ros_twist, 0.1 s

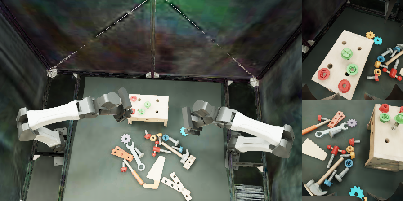R 76 -200 150, -4 68 -73, 99 10 3, 58. L 130 91 198, 28 -69 -67, -93 -38 0, 48. Camera -274 -38 1347, 38 1 -93, 2 -100 0

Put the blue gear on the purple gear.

right_twist: {linear: {x: 0.007, y: -0.057, z: -0.096}, angular: {x: -0.12, y: -0.05, z: 0.31}}
right_gripper: {position: 0.058}
left_twist: {linear: {x: -0.041, y: 0.125, z: 0.006}, angular: {x: 0.22, y: 0.09, z: 0.00}}
left_gripper: {position: 0.049}
